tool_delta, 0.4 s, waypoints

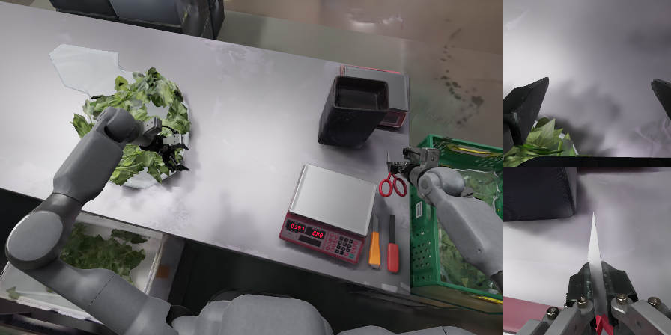R 521 911 460, 2 79 62, 100 1 -5, 12. L -236 894 467, 50 86 8, 15 1 -99, 88. Camera 1076, 0 90 44, 100 0 0

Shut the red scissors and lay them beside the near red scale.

R503548515490500511488 L500500500500500500501
